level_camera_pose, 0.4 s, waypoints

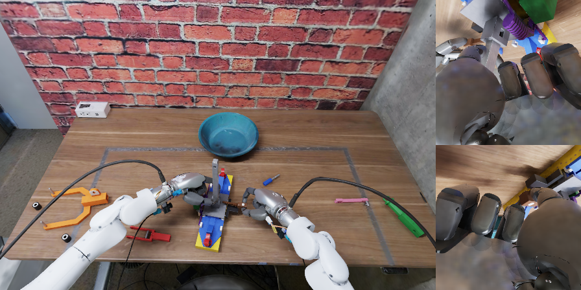R 87 827 446, -65 74 18, -25 1 -97, 13, tips -16 -145 243, -15 -166 244, -3 -137 150, 18 -140 143, 34 -151 127. L -5 796 463, 70 70 -13, 20 -1 98, 14, tips -42 154 234, -42 175 234, -19 146 142, 0 150 131, 19 159 122. Camera 890, 0 75 66, 100 0 0
R522707362435574518475501403013t500500500i500500500m500500500r500500500l500500500 L499699366570570487520499598014t500500500i500500500m500500500r500500500l500500500

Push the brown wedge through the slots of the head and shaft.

R520707361435574517475501403000 L499699366570570487519499598000
